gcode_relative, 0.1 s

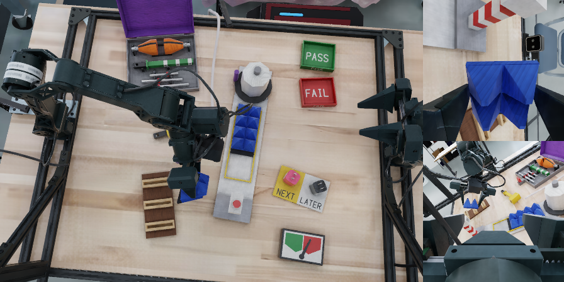R 1 -265 279, 0 94 -33, 87 -17 -47, 79. L -137 74 115, -67 -23 -70, -73 6 68, 64. Camera -258 27 964, 26 2 -97, 8 -100 0

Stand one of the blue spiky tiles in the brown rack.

T1 G91 G1 X0.0 Y0.0 Z0.0 A0.0 B0.0 C0.0 S79.6
T2 G91 G1 X-4.0 Y11.1 Z0.6 A-4.1 B0.4 C-3.7 S52.4
